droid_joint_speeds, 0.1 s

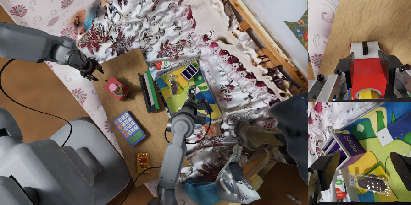R joints -23 65 -15 84 119 -9 61, 644 -71 152, 51 25 -82, -51 -68 -53, 70. L joints 102 37 -33 -118 120 -15 -25, 340 267 198, 7 -30 -95, 98 21 0, 34. Camera 438 -45 1390, 2 5 -100, 78 -63 -1

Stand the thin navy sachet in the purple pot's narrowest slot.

[-0.01, 0.01, 0.34, -0.21, 0.45, 0.13, 0.24, 0.31, 0.00, 0.00, 0.00, 0.00, 0.00, 0.00, 0.00, 0.67]
